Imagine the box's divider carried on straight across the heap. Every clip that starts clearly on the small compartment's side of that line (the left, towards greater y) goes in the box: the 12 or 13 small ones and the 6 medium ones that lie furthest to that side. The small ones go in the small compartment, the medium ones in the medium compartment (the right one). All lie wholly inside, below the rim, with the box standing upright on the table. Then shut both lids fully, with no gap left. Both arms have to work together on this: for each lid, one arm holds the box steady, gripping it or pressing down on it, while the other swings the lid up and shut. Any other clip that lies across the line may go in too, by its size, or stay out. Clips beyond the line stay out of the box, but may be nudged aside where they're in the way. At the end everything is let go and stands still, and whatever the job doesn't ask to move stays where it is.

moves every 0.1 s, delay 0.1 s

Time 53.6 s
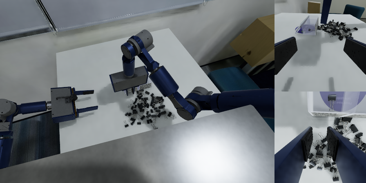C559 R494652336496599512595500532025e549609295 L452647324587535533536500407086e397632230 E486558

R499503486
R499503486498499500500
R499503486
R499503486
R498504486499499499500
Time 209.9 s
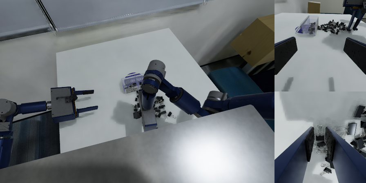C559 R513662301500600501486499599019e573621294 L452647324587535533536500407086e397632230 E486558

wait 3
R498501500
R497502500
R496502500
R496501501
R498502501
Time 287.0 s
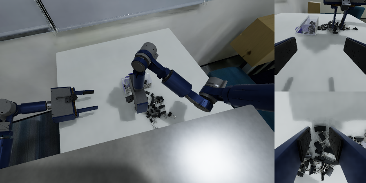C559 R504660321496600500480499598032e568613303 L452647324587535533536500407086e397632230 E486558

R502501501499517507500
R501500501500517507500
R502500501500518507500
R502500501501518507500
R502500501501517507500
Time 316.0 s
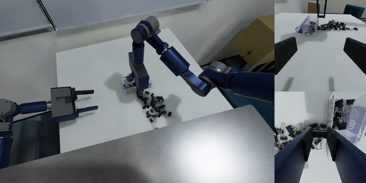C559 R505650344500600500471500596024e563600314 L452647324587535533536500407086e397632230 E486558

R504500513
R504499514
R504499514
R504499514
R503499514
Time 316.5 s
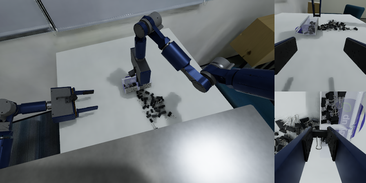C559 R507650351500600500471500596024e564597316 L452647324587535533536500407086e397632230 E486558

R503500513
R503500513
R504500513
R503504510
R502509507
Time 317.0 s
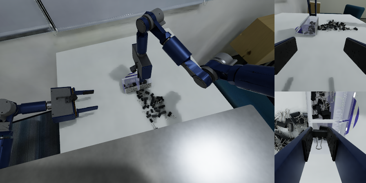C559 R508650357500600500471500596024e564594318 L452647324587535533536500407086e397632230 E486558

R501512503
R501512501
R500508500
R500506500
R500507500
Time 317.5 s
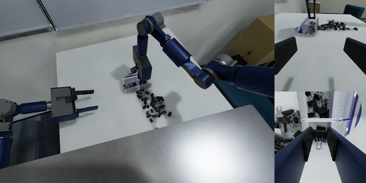C559 R509654359500600500471499596024e565594318 L452647324587535533536500407086e397632230 E486558

R500507500
R500506500
R500503500500500500514
R500501500500500500507
hold
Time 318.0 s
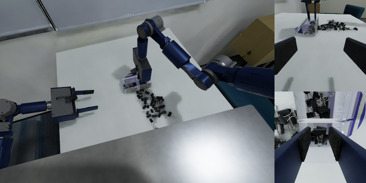C559 R509657359500600500472499596032e565595318 L452647324587535533536500407086e397632230 E486558

hold
hold
hold
hold
R501493500
R500485500
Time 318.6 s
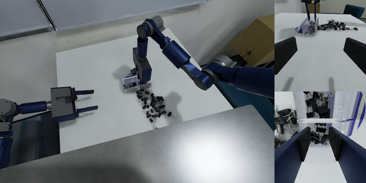C559 R509657359500600500471500596031e565595318 L452647324587535533536500407086e397632230 E486558

R500483500
R500483500
R500490500
R500497500
hold
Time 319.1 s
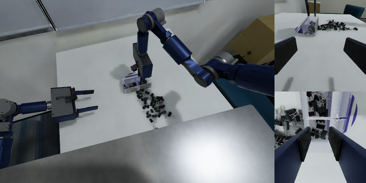C559 R509650359500600501471499596031e565593319 L452647324587535533536500407086e397632230 E486558

hold
hold
R502495502499503504500 L504500502500500500460
R505491505497506509500 L507499505499501502460
R506492505498506508500 L507499505499501502466
R506493505498506508500 L508499506499501503479
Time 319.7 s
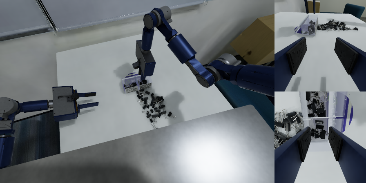C559 R510648360492600499476499597031e568595319 L454647325587536532535500406044e397632231 E486558

R507493506498507510500 L510500506499501503491
R509496508498507510518 L511499507499501503500
R509498508498507509518 L512499507499501504500
R509500508499507509506 L512499507499501504500
R509501507499506509500 L511499507499500503500
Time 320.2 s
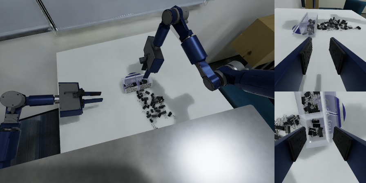C559 R514645364475597497488500599049e577601319 L459647328585543530533500406030e399630236 E486558

R510502507499506509500 L511498508499500503500
R509501508500507509500 L512499507499501504500
R509501508500507508500 L511499507499501504500
R509502508500506509500 L511499507499501504500
R509501508500506509500 L511499507499501504500
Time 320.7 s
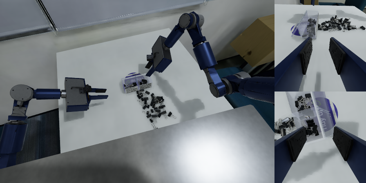C559 R518646368459591501500499600049e585608315 L465647332583549528532500405030e402629242 E486558

R509501507500506509500 L511498508499501503500
R509501508500506509500 L512499507499501503500
R509502508500506508500 L512499507499501504500
R509501508501506508500 L512499507499501504500
R509501507501506509500 L511498508499501504500
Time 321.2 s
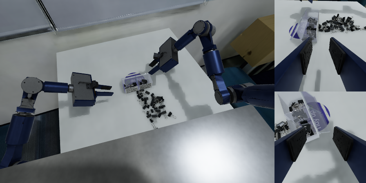C559 R523646372445583507512500599049e591614309 L471646336580555526531500405030e405626249 E486558

R509501507501506509500 L511499507499501504500
R509502508502506509500 L511499507499501503500
R508503508502506509500 L511499507499501503500
R507504507502505508500 L512499507499501504500
R506506507502504508500 L512499507499501504500
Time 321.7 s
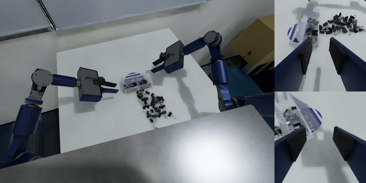C559 R527647376433573516523500597049e596621302 L477646340576560523529500404030e408623255 E486558

R505508507501502507500 L511499507499501504500
R502510505501500506500 L511500507499500504500
R500509504501500505500 L512499506500500503500
R500506502 L508499503
R499505502500499501500 L506500503499501502500
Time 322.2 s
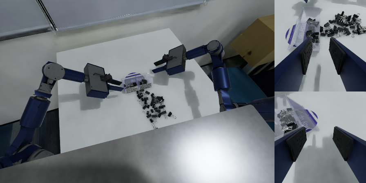C559 R529651379426565519525500597049e597624298 L483646342572566521528500404030e412619261 E486558

R499507502501498502500 L508502504499501503500
R499507502 L508500504
R499506502500498502500 L507501503499500502500
R498506502 L507501502
R499506501500499501500 L507500502500500502500
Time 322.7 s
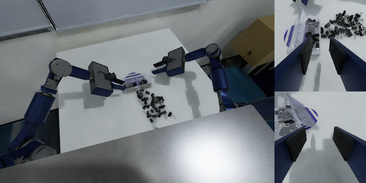C559 R529655380424562517522500598049e597624298 L487647344570569519527500404030e415617264 E486558

R499504501501499501500 L505501502
R499504501500499501500 L505501502499500502500
R499504501500499501500 L505501502
R499503502 L504500502
R499503501500499501500 L504501501500500501500
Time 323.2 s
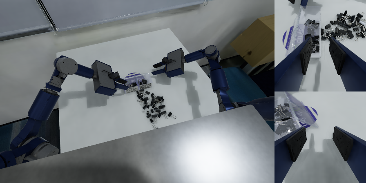C559 R528657380422561516520500598049e596623298 L489647345568571519527499404030e417615266 E486558

R499503501 L504501501
R499503501500499501500 L504501501500500502500
R499503501 L504501501
R500503501501499501500 L504501502
R500503501 L504501501499500501500
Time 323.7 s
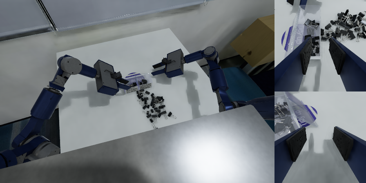C559 R528659381421560515519500598049e596623299 L491648346566573519527500404030e418614267 E486558

R499503501500499501500 L504501501
R499503501 L504500501500500501500
R499503501500499501500 L503501501
R499502501 L503501501500500501500
hold
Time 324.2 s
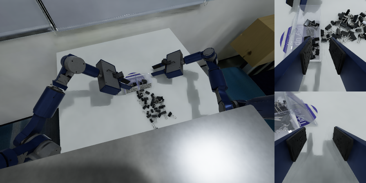C559 R528661381420558514517500599049e596622300 L493649346565574518527500404030e420613268 E486558

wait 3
R499501499 L501501500
R497502499 L501503501
R496502499 L501504501
R496501499500499500500 L501504500
R497501500 L501504500
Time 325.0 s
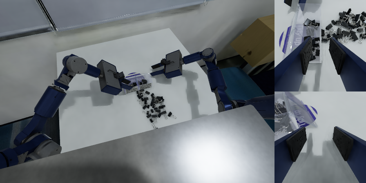C559 R526661381420558514517500599049e595622300 L494650347565574518527500404030e420612268 E486558

R498501500 L501502500
R498500500 L501502500
R497501500 L501504500
R496501500 L500505500
R496501500 L500504500
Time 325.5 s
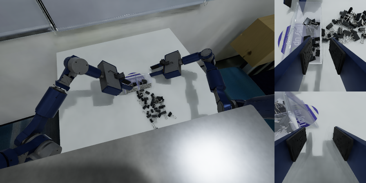C559 R525662381420558513516500599049e594622300 L494651347565574518527500404030e421613268 E486558

R496500500 L501504500
R498500500 L501503500
R498500500 L500503500
R496500500 L500504500
R495500500 L500504500
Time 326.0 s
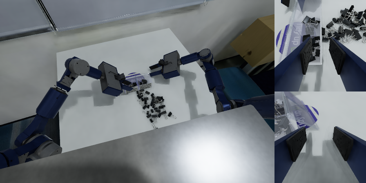C559 R523662381420558513516500599049e593622300 L494653347565574518527500404030e421613267 E486558

R496501500 L501504500
R496501501 L501505501
R498500501 L500503501
L500501500500500500470
L500500500500500500470
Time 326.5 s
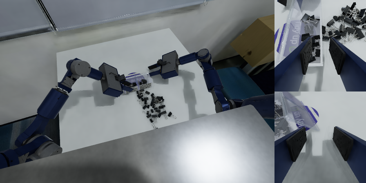C559 R521662381420558513516500599049e592622300 L495655347564574518527500404019e421613267 E486558

L500500500500500500492
hold
hold
hold
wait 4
R496499502
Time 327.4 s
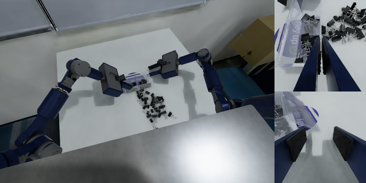C559 R521662381420558513516500599049e592622301 L494655347564574518527500404002e421613267 E486558

R491497504
R492494507
R494491509
R496486508
R497482506
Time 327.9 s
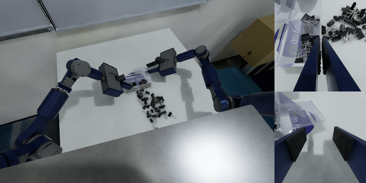C559 R519659385420558513516499599049e590619304 L494655347564574518527500404002e421613267 E486558

R498481501
R498480498
R499482493
R500485491
R500490489501502499500
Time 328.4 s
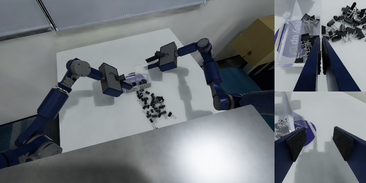C559 R517649384420558513516499599049e590619304 L494655347564574518527500404002e421613267 E486558

R500492489501503498500
R501494488501504497500
R501495487501504497500
R501498486501505497500
R501499487501505497500
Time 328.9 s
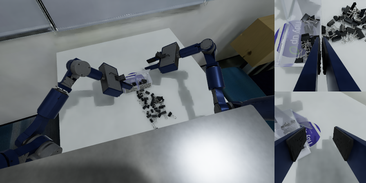C559 R518645378423561520523497597049e591624298 L494655347564574518527500404002e421613267 E486558

R500500492501503498500
R500500493501503498500
R501500491501504497500
R501500491501504498500
R501500492502504498500
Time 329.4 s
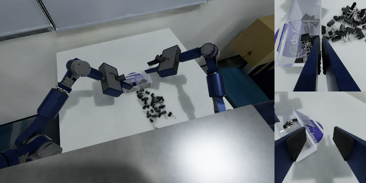C559 R518645373428564527530494595049e592627291 L494655347564574518527500404002e421613267 E486558

R501501492501504498500
R501501493501503498500
R501501494501503498500
R500501495501503498500
R500501495501503498500
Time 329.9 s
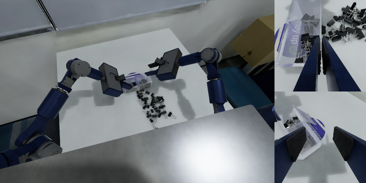C559 R519645369432566533535491593049e591630286 L494655347564574518527500404002e421613267 E486558

R501501495501503498500
R501500495
R500500496500502499500
R500501496500503498500
R500501497
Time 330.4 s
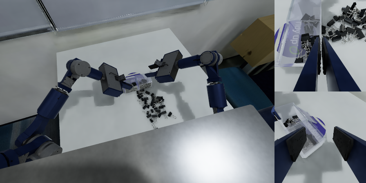C559 R519645367436567537540488591049e591631282 L494655347564574518527500404002e421613267 E486558

R500501497501501499500
R501500497501502499500
R501501496500502499500
R500501496500502499500
R500501496501503498500
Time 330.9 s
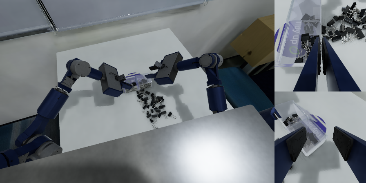C559 R519646365439568539542487590049e590632280 L494655347564574518527500404002e421613267 E486558

R501501496501503498500
R501501496
R500500498
hold
hold
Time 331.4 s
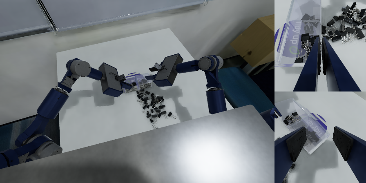C559 R519646364441569542545485588049e589633277 L494655347564574518527500404002e421613267 E486558

hold
R500502500
R500504500
R500504500
R500503500
R500504500
R500504499
R500504499
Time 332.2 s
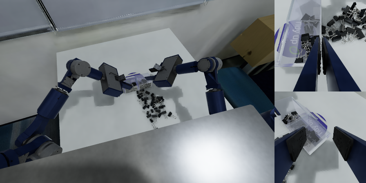C559 R519648364441569542545485588049e590633276 L494655347564574518527500404002e421613267 E486558

R500504500
R500504500
R500504500
R500504500
R500504499
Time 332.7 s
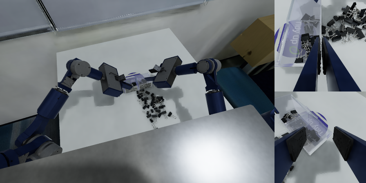C559 R519649364441569542545485588049e590633275 L494655347564574518528500404002e421613267 E486558

R500500500
R500500500
hold
R501500500
R501499499
hold
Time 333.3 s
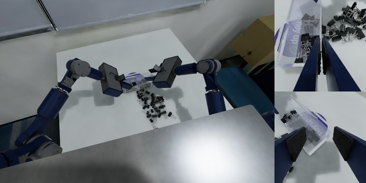C559 R519649364441568542545485588049e590633275 L494655347564574518527500404002e421613267 E486558

hold
R501495500
R501489500
R500492500
R500497500 L500500500500500500523
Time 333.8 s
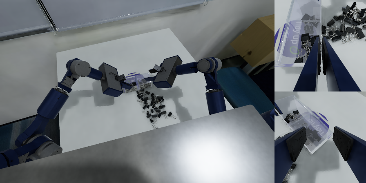C559 R519648363441569541544485588049e590633276 L494655347564574518527500404002e421613267 E486558

L500500500500500500523
L500500500500500500509
hold
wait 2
R500497501 L498494499
R500495501 L495489499
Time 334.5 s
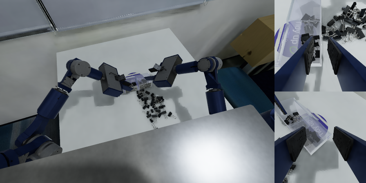C559 R519647363441569541544485588049e590633277 L494655347564574518527500404024e421613267 E486558

R500494500500499501500 L494487499
R500494500 L495487499
R500496500499496500500 L493489501500498500526
R501497500499493500500 L490491504500497499526
R501499500499495500500 L492494504500498499508
